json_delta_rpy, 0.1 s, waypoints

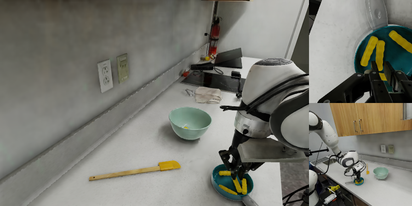R 423 83 30, 0 0 -100, 78 63 0, 17. Camera 367 553 482, 55 -69 -47, -78 -63 1

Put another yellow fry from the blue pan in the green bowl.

{"arm": {"position": {"x": 2.3, "y": 0.6, "z": -0.8}, "rotation": {"roll": -0.2, "pitch": 0.2, "yaw": 0.1}, "grip": 0.20}}
